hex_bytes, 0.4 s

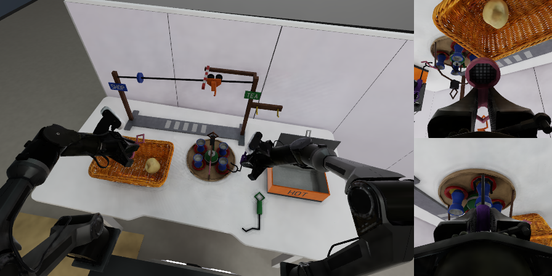R 158 628 393, -55 77 33, -51 0 -86, 17. L -209 516 372, 49 71 50, -71 0 70, 11. Camera 758, 2 78 62, 100 -3 0

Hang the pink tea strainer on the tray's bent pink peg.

73C7C66CF931814990FFF800800800800800800FFF
